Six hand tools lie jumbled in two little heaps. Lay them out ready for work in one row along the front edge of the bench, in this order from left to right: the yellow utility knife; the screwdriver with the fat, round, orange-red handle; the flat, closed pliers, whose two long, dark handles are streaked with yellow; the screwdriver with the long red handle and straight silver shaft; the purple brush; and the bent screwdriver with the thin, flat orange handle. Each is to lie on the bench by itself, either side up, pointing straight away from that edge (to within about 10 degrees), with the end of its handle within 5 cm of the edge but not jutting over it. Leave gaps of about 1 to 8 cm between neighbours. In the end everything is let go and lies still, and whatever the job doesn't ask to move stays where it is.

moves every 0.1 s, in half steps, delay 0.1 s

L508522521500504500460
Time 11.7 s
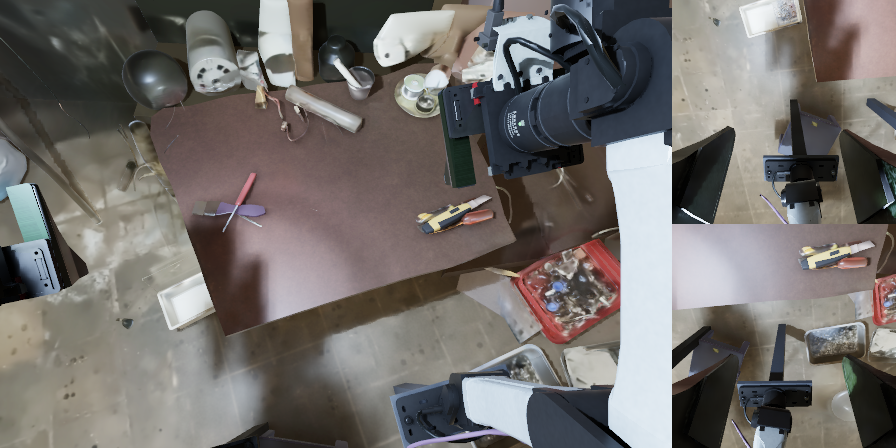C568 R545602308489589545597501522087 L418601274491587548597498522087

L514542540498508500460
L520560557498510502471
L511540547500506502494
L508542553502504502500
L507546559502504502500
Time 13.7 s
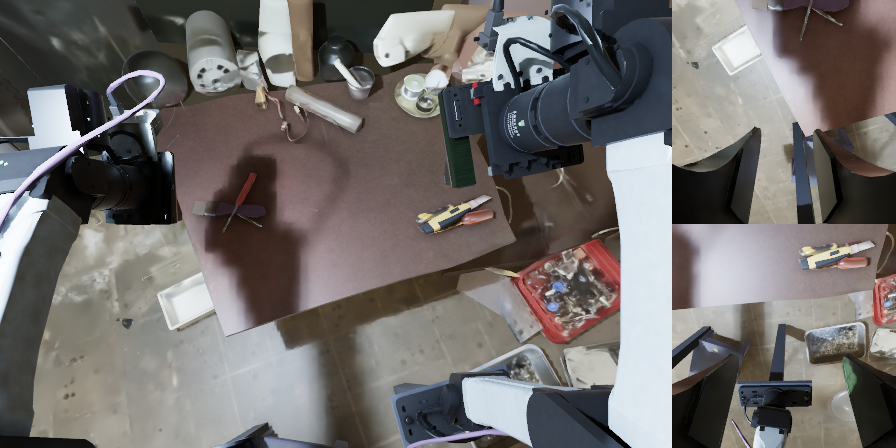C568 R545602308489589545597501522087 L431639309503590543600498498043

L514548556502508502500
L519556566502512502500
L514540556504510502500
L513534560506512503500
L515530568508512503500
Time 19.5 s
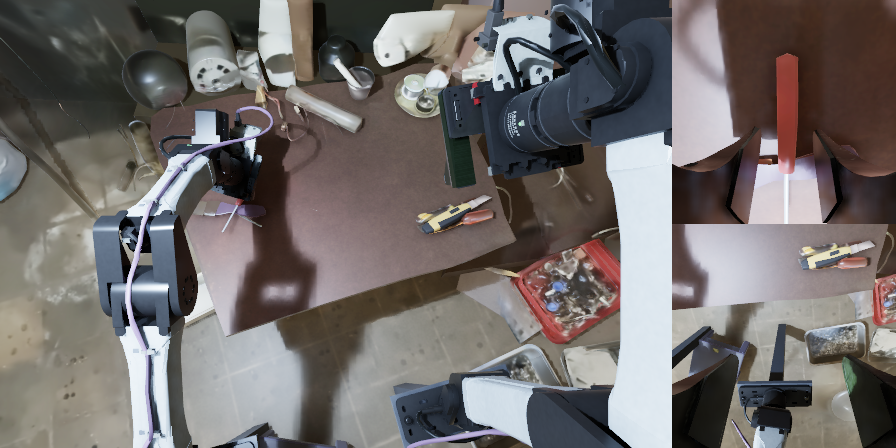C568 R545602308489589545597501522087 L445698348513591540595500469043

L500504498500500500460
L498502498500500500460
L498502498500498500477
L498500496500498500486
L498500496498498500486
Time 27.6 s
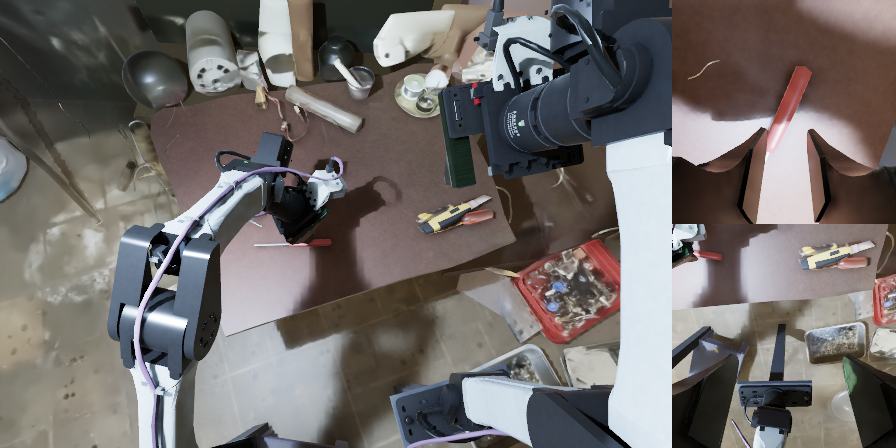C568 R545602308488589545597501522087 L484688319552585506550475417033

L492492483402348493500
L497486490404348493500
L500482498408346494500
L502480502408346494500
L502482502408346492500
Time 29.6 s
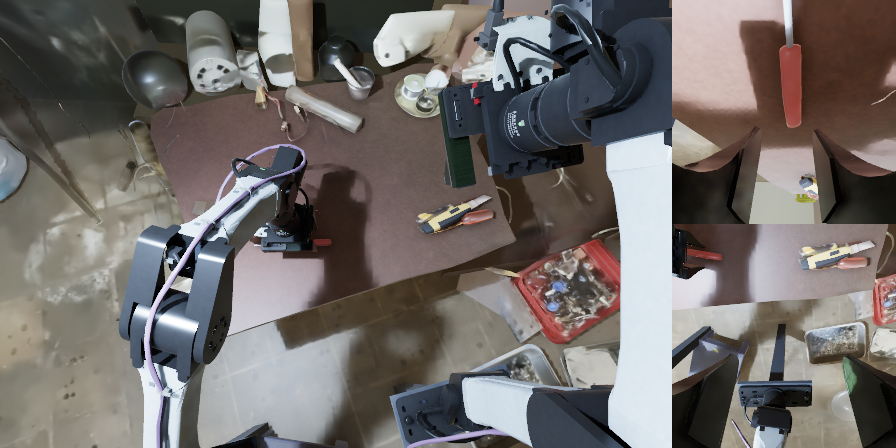C568 R545602308488589545597501522087 L486692316507600501500499600042

L475474511502490514500
L477472509503490512500
L483474510503492510500
L489480505503496506500
L495480506
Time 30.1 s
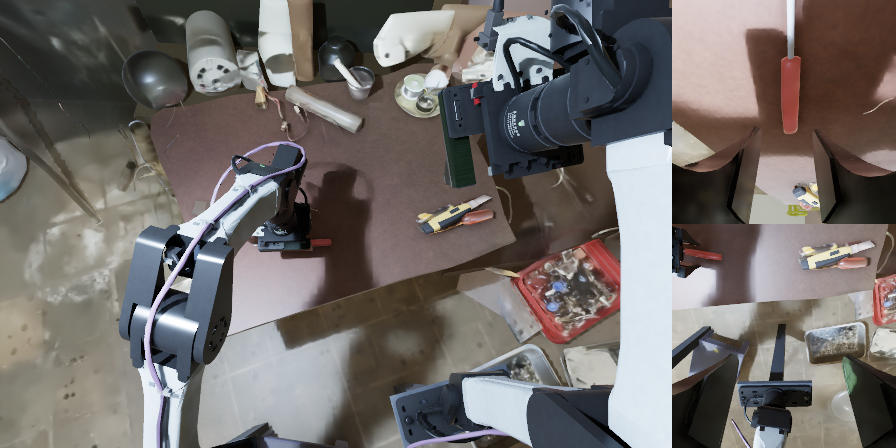C568 R545602308488589545597501522087 L483691316501600500496500600042

L497482506
L501484506
L502492504
hold
hold
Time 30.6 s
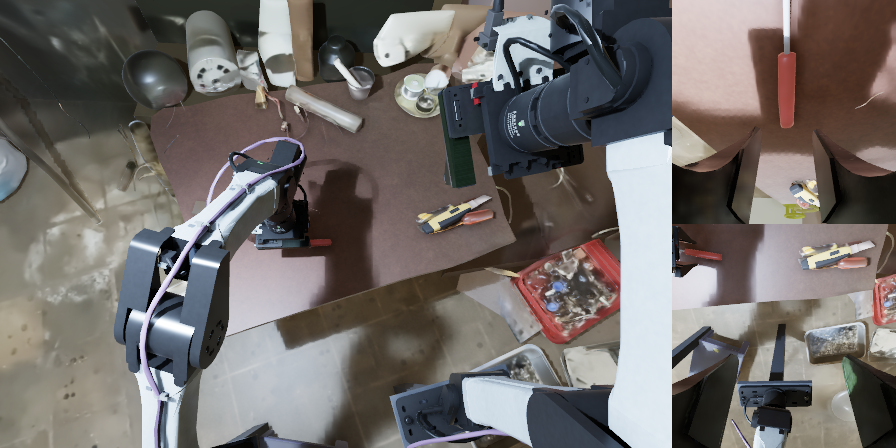C568 R545602308488589545597501522087 L483688317500600502495498600042

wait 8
L502526500498500502500
L502552502498498504500
L502566502
L500582500
L496580496
L495572491496498504500
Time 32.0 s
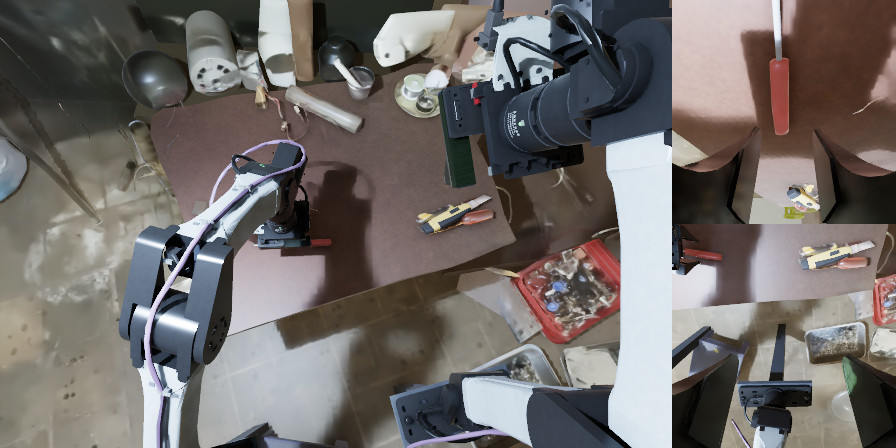C568 R545602308488589545597501522087 L483692319500600503495497600042

L493560489494498503500
L493556487494498503500
L494554483491498505500
L496550483491498505500
L494548481491498505500
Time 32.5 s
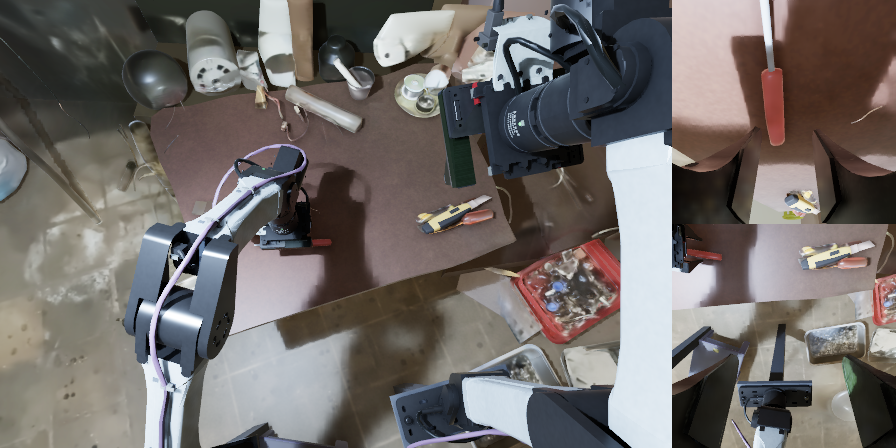C568 R545602308488589545597501522087 L483694320501600505495496600042

L494548483491498505500
L494546483494498503500
L494540485494498503500
L495524489496498504460
L498508498500498502460
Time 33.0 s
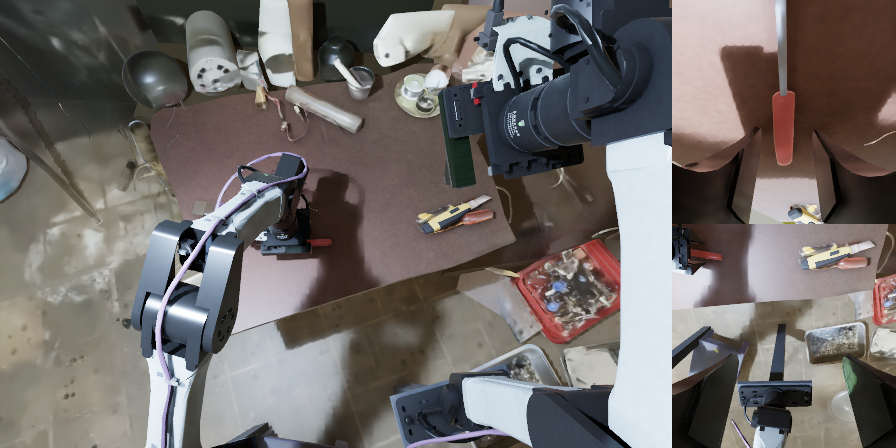C568 R545602308488589545597501522087 L482700318500600501495499600033

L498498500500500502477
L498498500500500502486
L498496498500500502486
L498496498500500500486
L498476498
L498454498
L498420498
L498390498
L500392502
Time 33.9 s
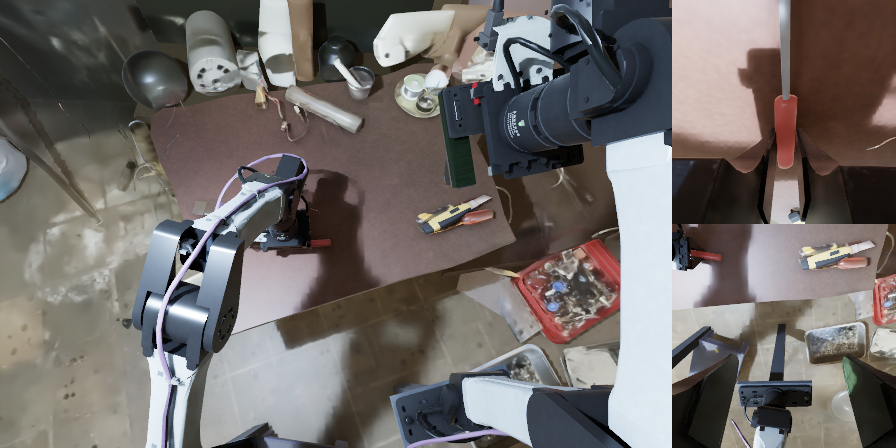C568 R545602308488589545597501522087 L482699316499600499494501600016

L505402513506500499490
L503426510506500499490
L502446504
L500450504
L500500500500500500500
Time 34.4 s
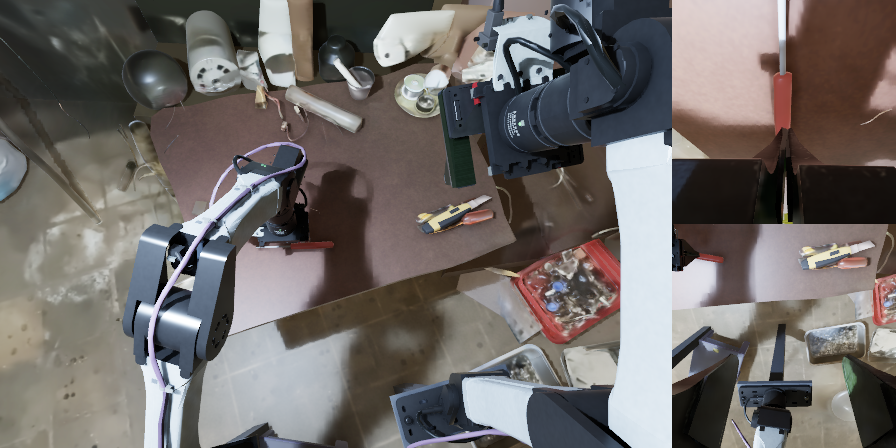C568 R545602308488589545597501522087 L482692316498600499494501600000

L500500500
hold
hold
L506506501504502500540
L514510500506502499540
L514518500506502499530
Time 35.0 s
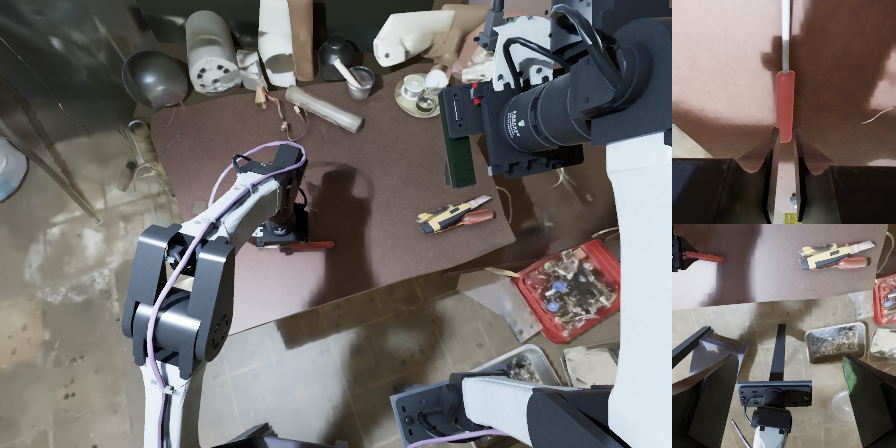C568 R545602308488589545597501522087 L482692316498600499494501600025

L512524499
L509526505
L506528505
L506532503
L504534500
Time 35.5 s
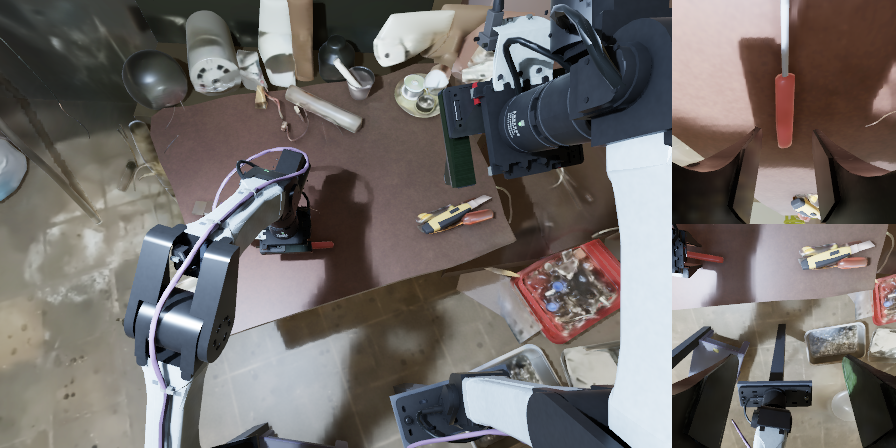C568 R545602308488589545597501522087 L483694316499600501495499600041

L502538496
L503544494
L501544490
L501544490
L501546488
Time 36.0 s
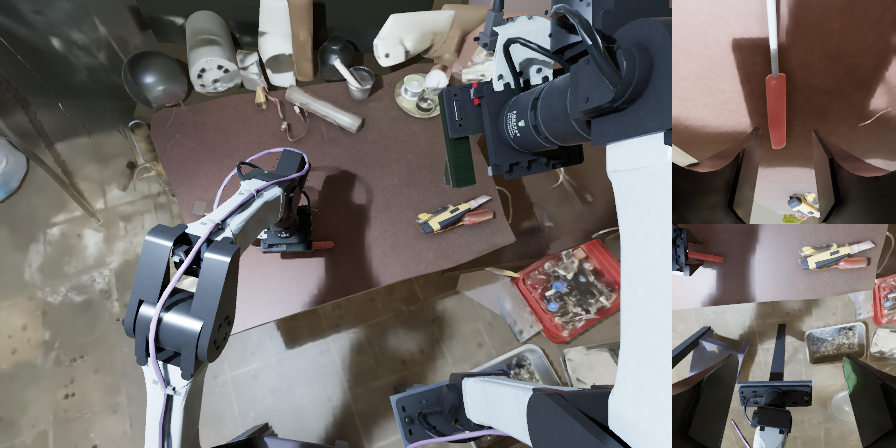C568 R545602308488589545597501522087 L483695318499600504495496600041

L500546486494500501500
L500542486494500501500
L500540486
L500538486
L500538486
L500538486
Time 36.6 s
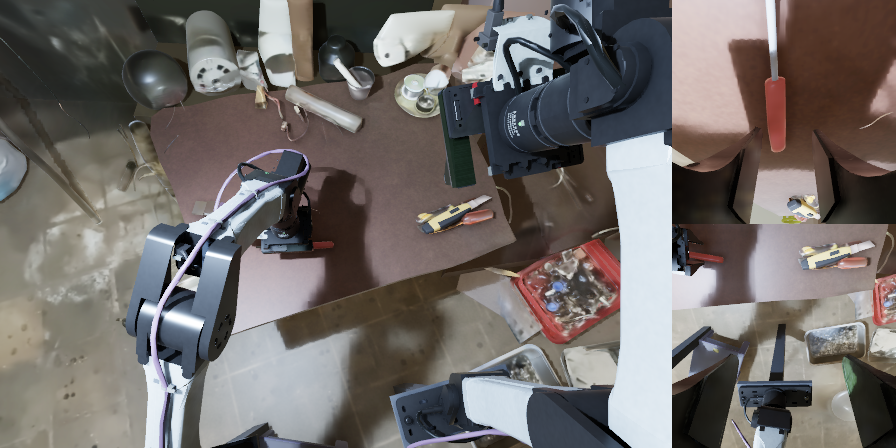C568 R545602308488589545597501522087 L483696318499600504494496600041

L499534488
L501520492
L504506498
L504504500
L504502500
L504502500
L504502500
L504502500
L504502500
L502502500
L502502500
L502502500
L502502500
L502502500500502500460
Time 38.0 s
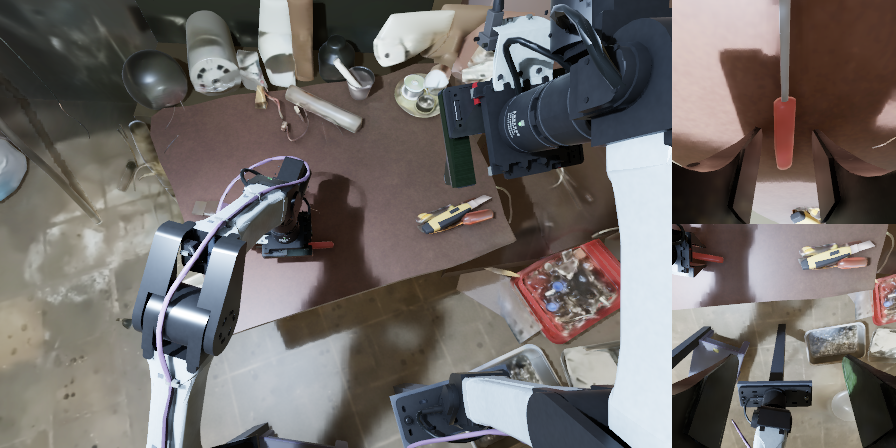C568 R545602308488589545597501522087 L483700316499600501494499600041

L502502500500502500460
L500502498500500500479
L496500496498500502486
L496500496498500502486
L496500496498500502486
L496500496
L497500494
L496478496
L497456494
L497424494
L497392494
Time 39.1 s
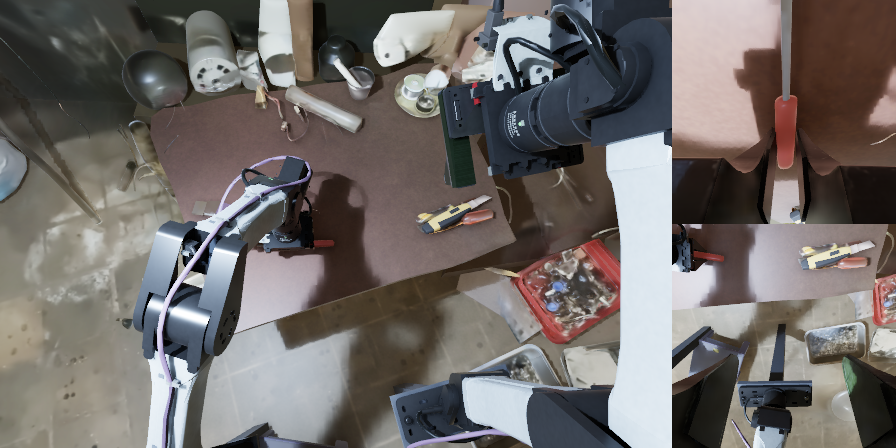C568 R545602308488589545597501522087 L484700316499600502495498600016

L498394500
L500400514506500499490
L500416522510500497490
L500430518508500497490
L500434518508500497490
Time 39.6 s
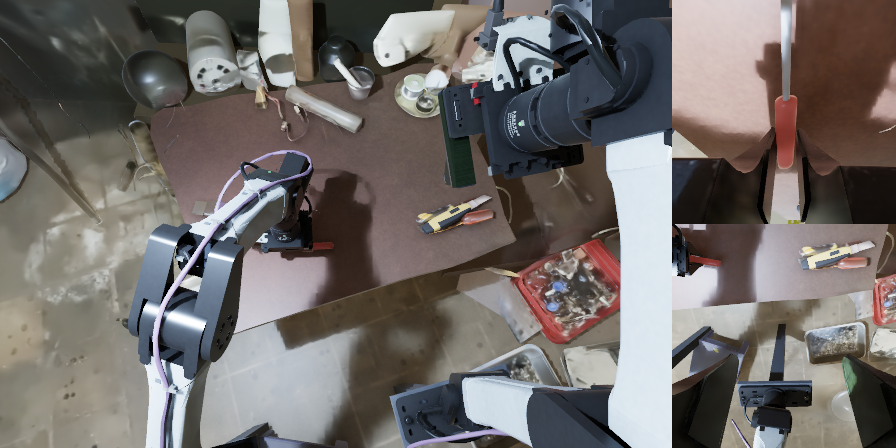C568 R545602308488589545597501522087 L483695314497600497495503600016

L500432520510500497490
L502438520510500497490
L500452518508500497490
L499476510
hold
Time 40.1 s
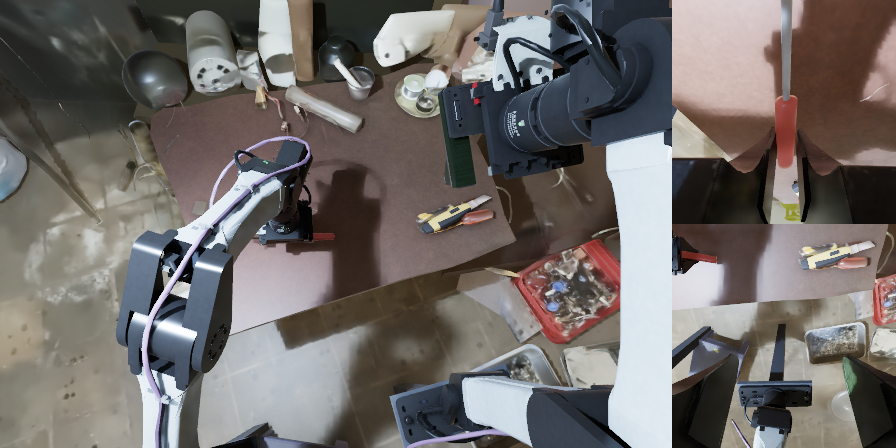C568 R545602308488589545597501522087 L484686316499600502495498600016

L497510494
L498510496
L498510498
L498510498
L498510498
L498510498
L498508498
L498508498
L498508498
L505510491498516500490
L510512483498534500490
L517514478498546500490
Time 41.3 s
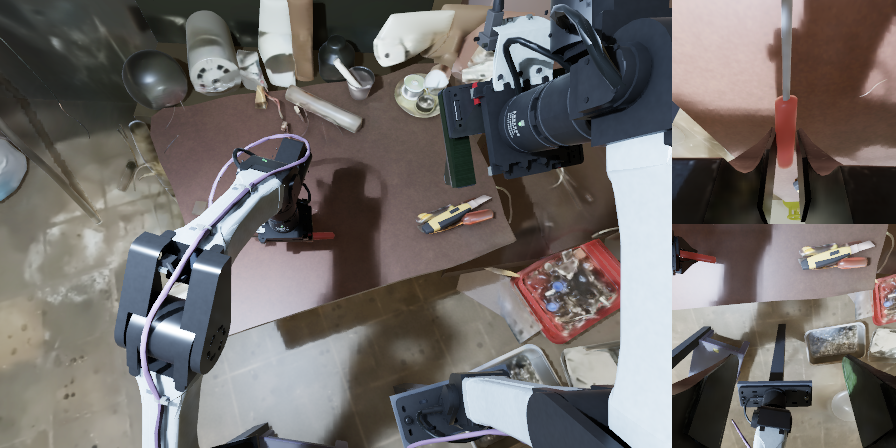C568 R545602308488589545597501522087 L484685316499600502499498600016

L519514474498554500490
L521516472498558500490
L523518470498560500490
L525520471498562500490
L523522470498562500490
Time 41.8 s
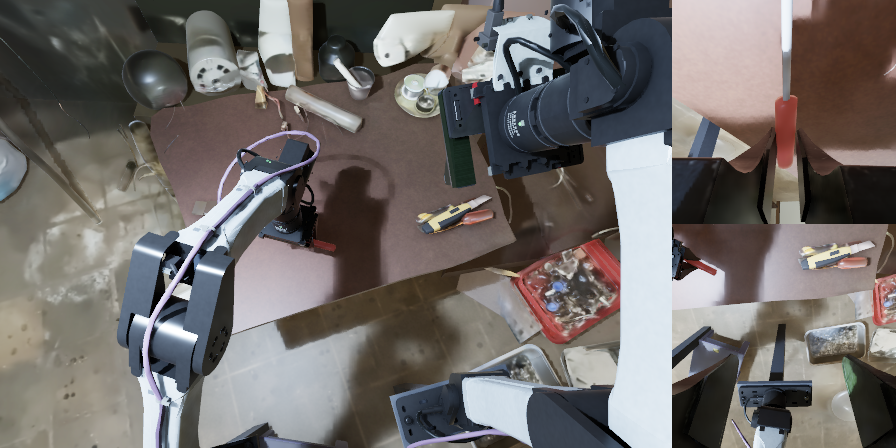C568 R545602308488589545597501522087 L486685313499600502529499596016

L519524472498562500490
L517526474498562500490
L517528474498562500490
L517530476498562498490
L517530476498564498490
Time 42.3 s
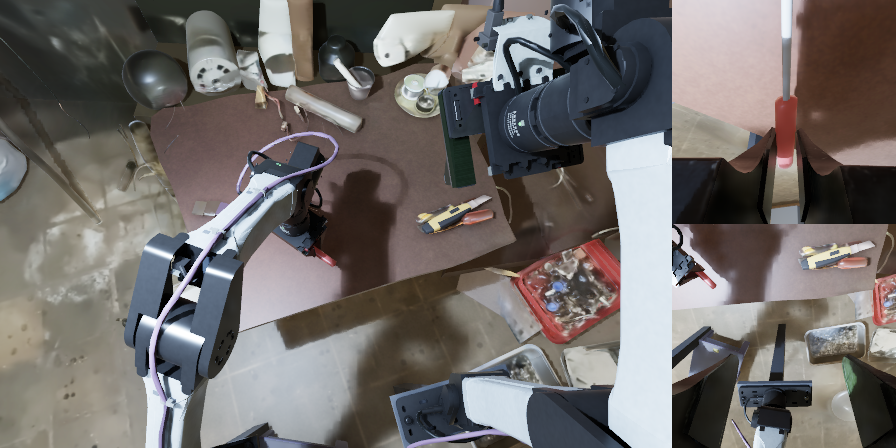C568 R545602308488589545597501522087 L488686308499600502561499579016

L515532477498564498490
L514532479498562498490
L514534481498562498490
L511536487498562498490
L511538491498562498490
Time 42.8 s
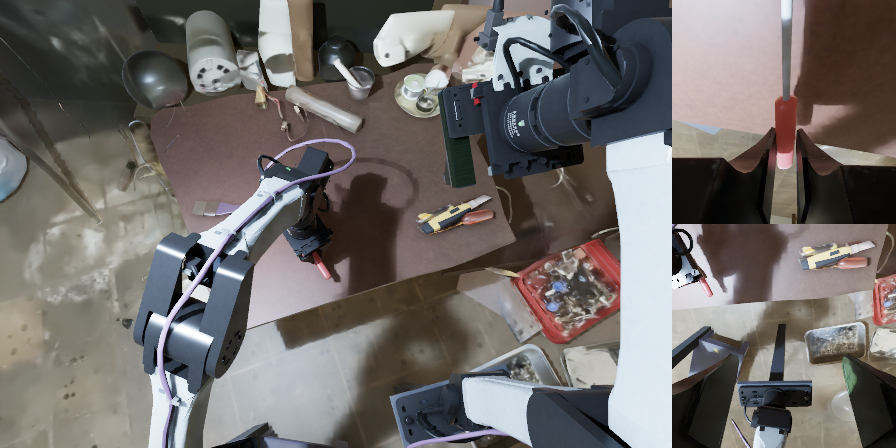C568 R545602308488589545597501522087 L488688305500600502585500552016

L511542495500546498490
L514540502500530496490
L515536506503516494490
L516536504502510496490
L516536504502506496490
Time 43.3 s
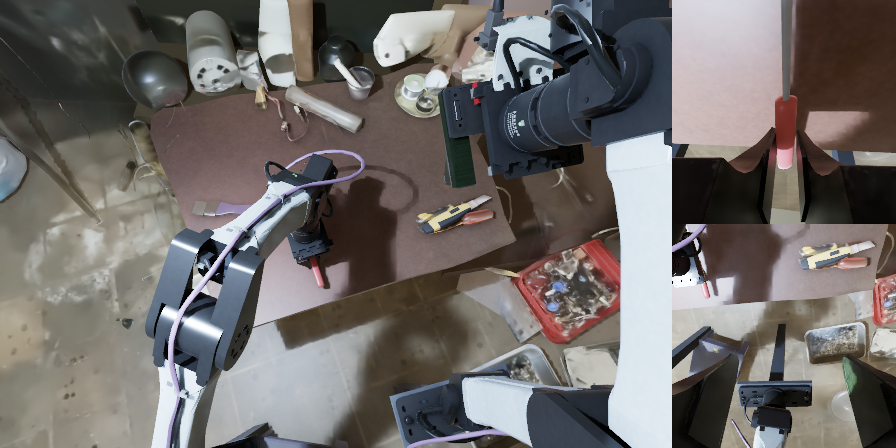C568 R545602308488589545597501522087 L487693304499600500594501533016

L514536502
L514538498
L515534496
L513530495
L513526493
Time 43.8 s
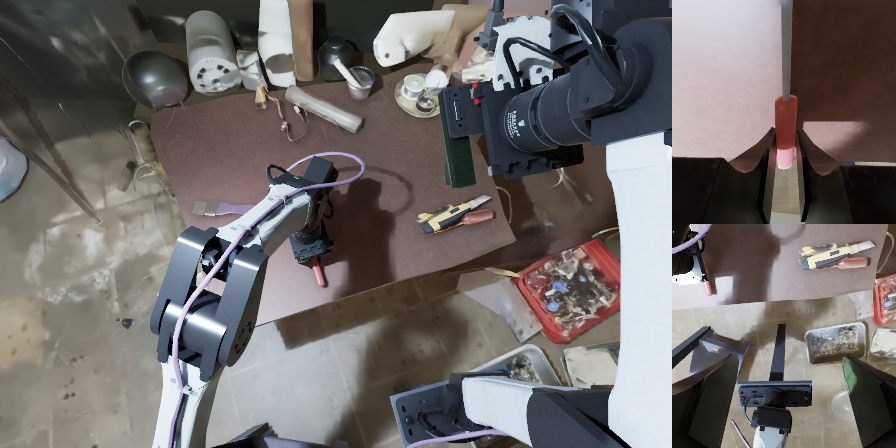C568 R545602308488589545597501522087 L488696305500600502595500532016

L513522493
L513522493
L513522491
L511520491
L509512495
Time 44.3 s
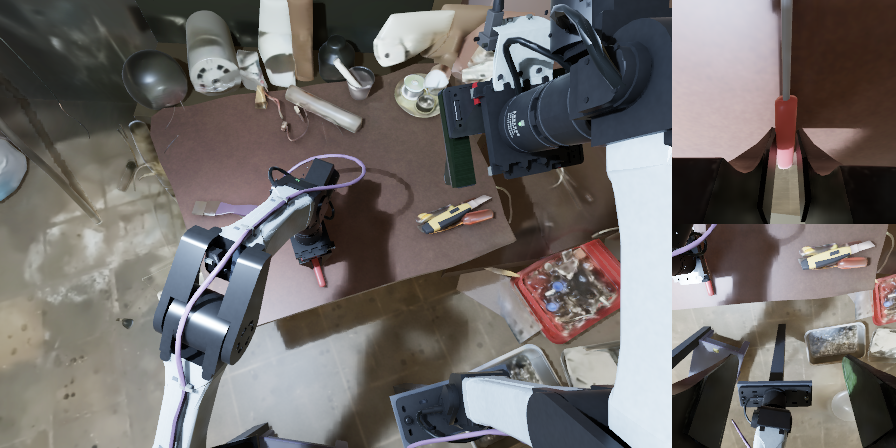C568 R545602308488589545597501522087 L488698305500600502595500531016

L506502501
L504498502
L502498502
hold
hold
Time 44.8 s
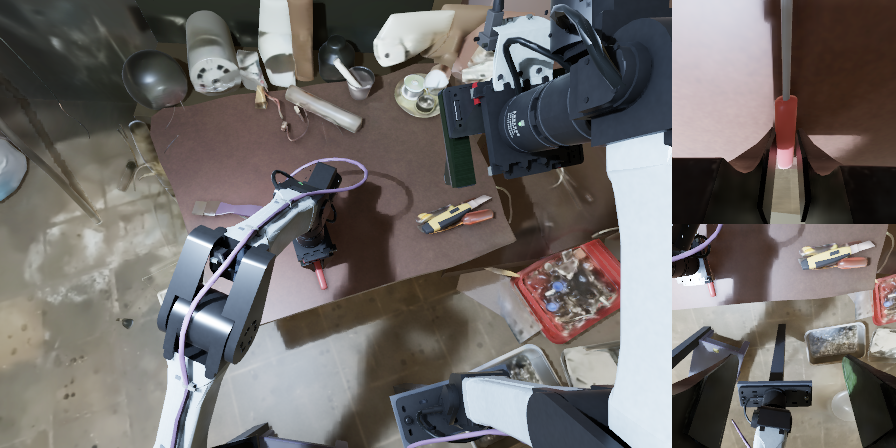C568 R545602308488589545597501522087 L489700304500600501595499531016

hold
L500498500500500500519
L500498500500500500519
L498498500500500500516
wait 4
L498452500
L498408500
L481394512502484502524
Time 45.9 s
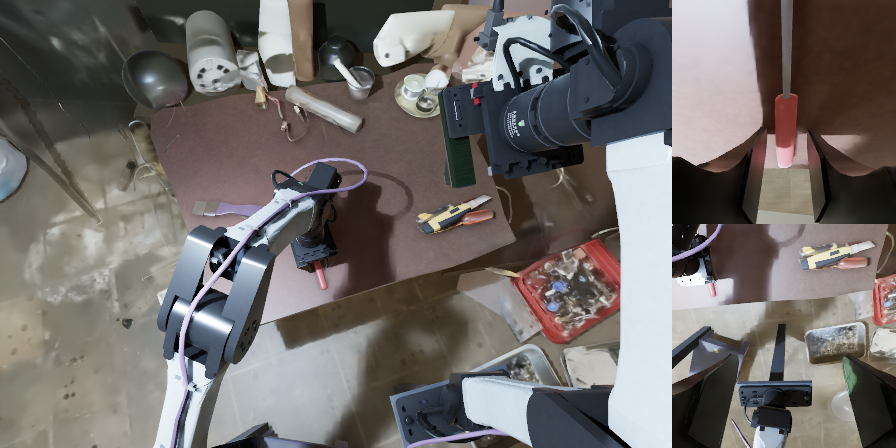C568 R545602308488589545597501522087 L489699304500600500595500530033

L464384530506470505524
L448398549511456505514
L432418551509448507500
L420438547509444511500
L420446549509444513500
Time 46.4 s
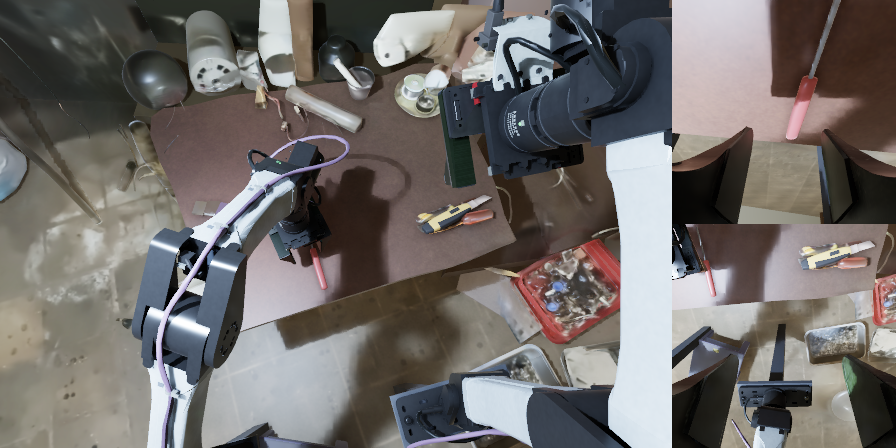C568 R545602308488589545597501522087 L482688308499600501589500546057

L422452554511444513500
L421456558513444513500
L417466557512442515500
L414474553510442515500
L412482552510442515500
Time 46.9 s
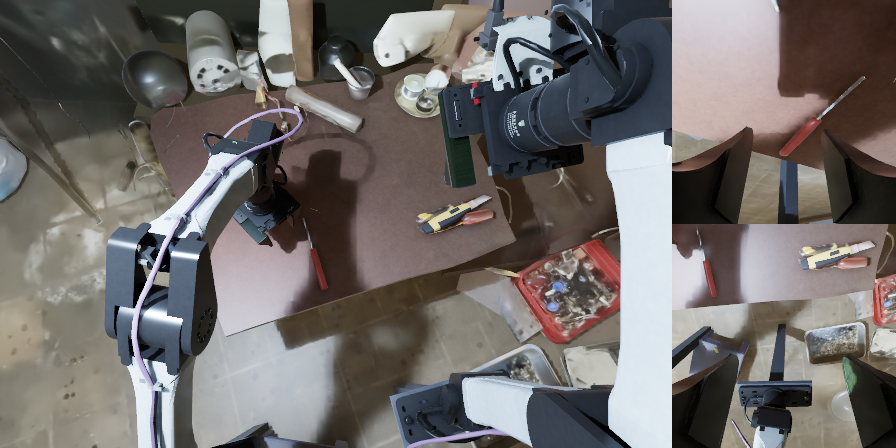C568 R545602308488589545597501522087 L468683319494600506569500572057

L410492550508442515500
L408502548506444515500
L408504546506444515500
L434502531503458512500
L439500527505460511500
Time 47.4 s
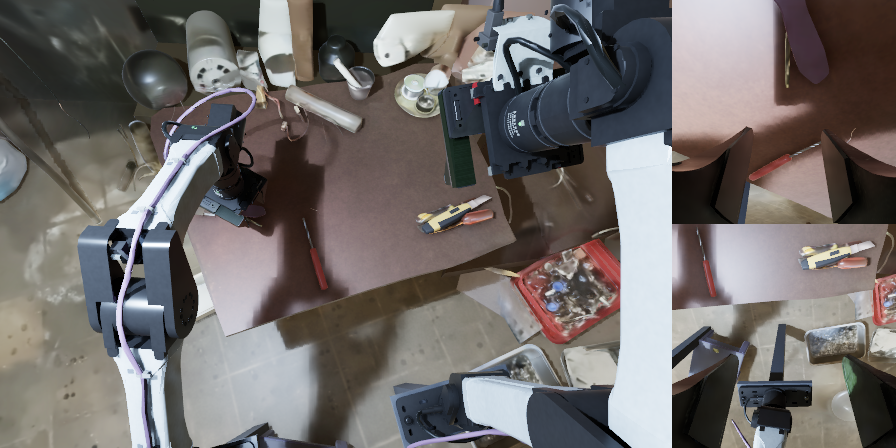C568 R545602308488589545597501522087 L453682329488599510543497590057

L443502526505464511500
L443504528505464511500
L449504524503470510500
L454508517503472510500
L462512512501474508500
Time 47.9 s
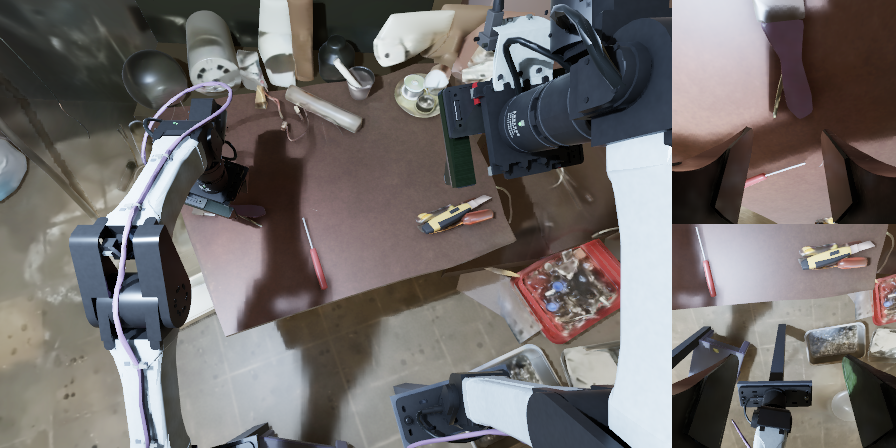C568 R545602308488589545597501522087 L445683334484598511527494596057

L464514512503476508500
L466516512503478508500
L464512516505478509500
L466512518505480509500
L466514520507480509500
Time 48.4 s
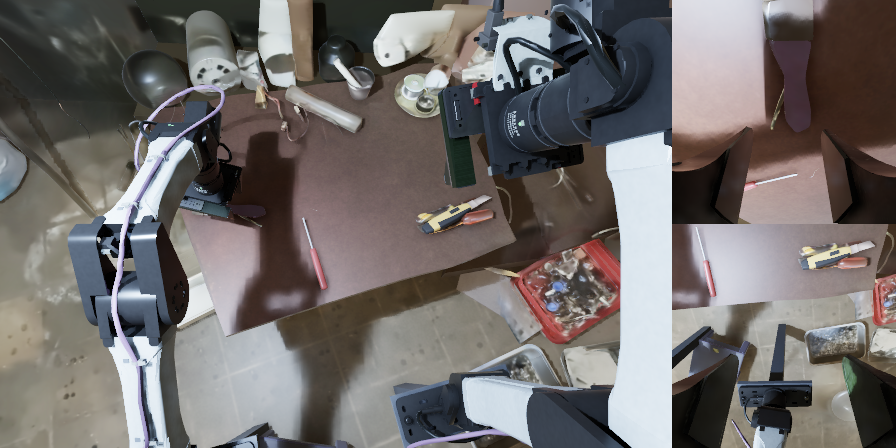C568 R545602308488589545597501522087 L442685335483598509519494598057

L467514523507482509500
L471508523507484509500
L476504519507488509500
L478500520507490509500
L478498520507490509500
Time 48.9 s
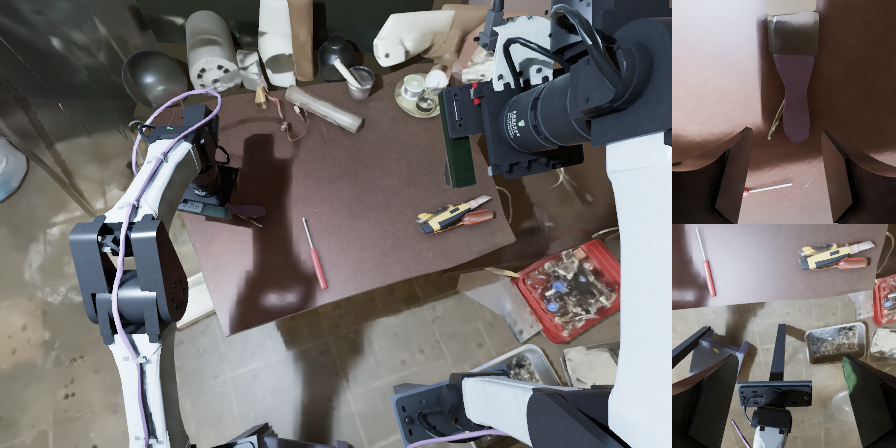C568 R545602308488589545597501522087 L441687335482598508514494599057

L478498518505490509500
L478498518505490509500
L482498514505492507500
L487498507504496504500
L494500503
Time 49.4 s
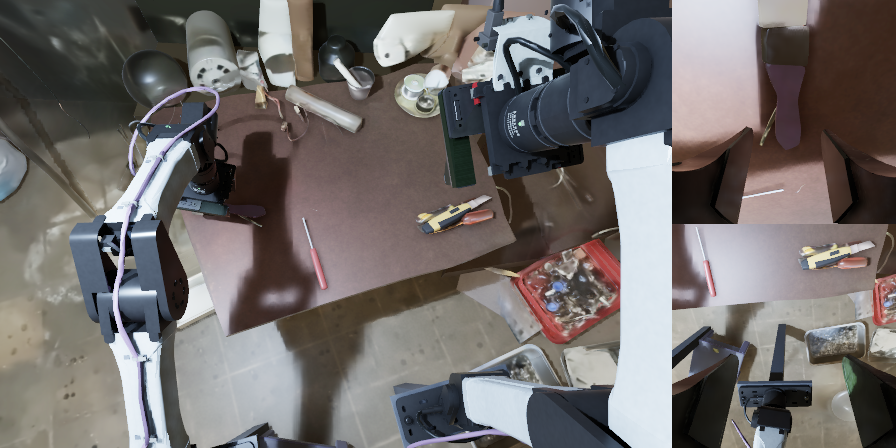C568 R545602308488589545597501522087 L439687337479597510511493599057

hold
hold
hold
hold
hold
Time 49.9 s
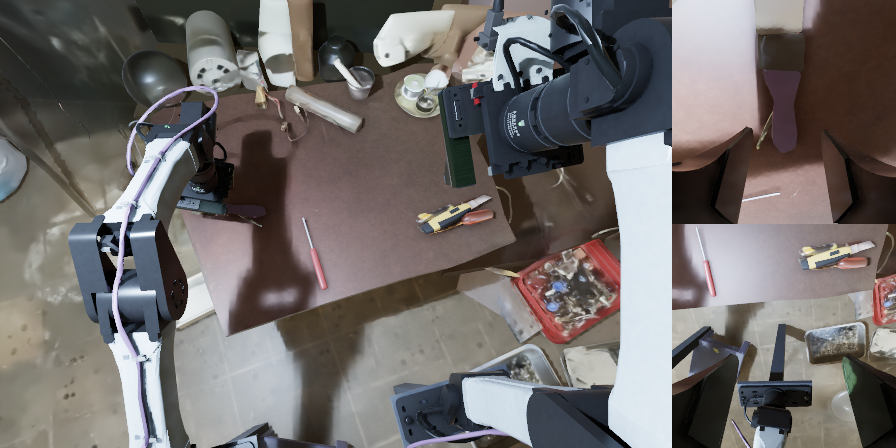C568 R545602308488589545597501522087 L438687338478597511510491599057

hold
L500520496
L502536496498500500500
L502544496
L502538498
L502540496
L502538496
